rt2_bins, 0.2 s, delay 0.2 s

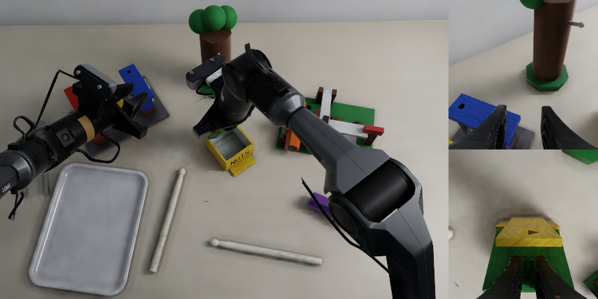R 395 -4 122, 16 13 -98, 60 -80 -1, 10. L 433 177 164, 74 -51 -44, -59 -81 -5, 27. Camera -2 1 856, 41 0 -91, 0 -100 0

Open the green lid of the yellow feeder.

0 128 128 128 128 127 128 181 128 128 128 128 128 128 180
